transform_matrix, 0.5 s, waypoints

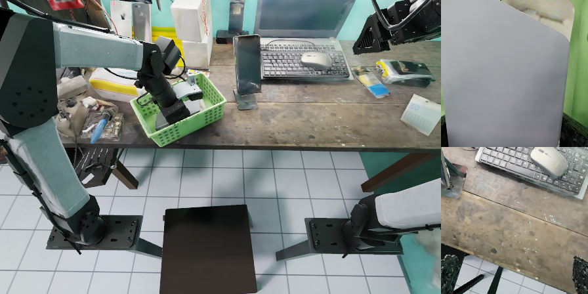R 334 -317 275, 47 17 -87, 34 -94 0, 94. L 339 139 20, 8 -22 -97, -86 -50 5, 69. Camera -84 4 548, 51 1 -86, 1 -100 0
right matrix: 0.818 0.336 0.466 0.334 0.291 -0.942 0.168 -0.317 0.496 -0.002 -0.869 0.275; gripper: 0.094
left matrix: 0.500 -0.863 0.078 0.339 -0.835 -0.504 -0.222 0.139 0.231 0.046 -0.972 0.020; gripper: 0.069

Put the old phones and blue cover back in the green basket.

right matrix: 0.819 0.337 0.465 0.334 0.291 -0.942 0.169 -0.316 0.495 -0.003 -0.869 0.275
left matrix: 0.477 -0.869 0.130 0.350 -0.833 -0.495 -0.246 0.137 0.278 0.009 -0.960 0.016; gripper: 0.080
